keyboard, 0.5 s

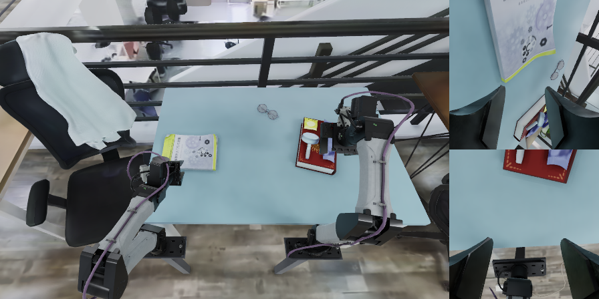R 376 698 448, 3 88 47, 100 0 -7, 82. L -191 850 468, 3 63 77, 3 -77 63, 48. Camera 974, -1 84 55, 100 1 0

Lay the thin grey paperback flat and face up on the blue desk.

esc
